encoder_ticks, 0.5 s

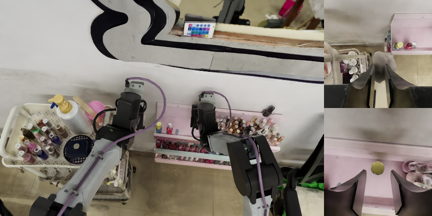R joints 19 128 67 25 13 9, 511 -87 81, 82 5 -57, 7 -100 0, 41. L joints -12 84 58 -12 -9 -7, 402 164 253, 78 -2 -62, -2 -100 0, 16. Camera 18 49 988, 50 3 -87, 9 -100 2
2266,3501,2809,2336,2193,2146,41,1907,3009,2706,1909,1951,1971,16

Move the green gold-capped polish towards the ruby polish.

2262,3550,2852,2352,2188,2140,42,1907,3009,2706,1909,1951,1971,0
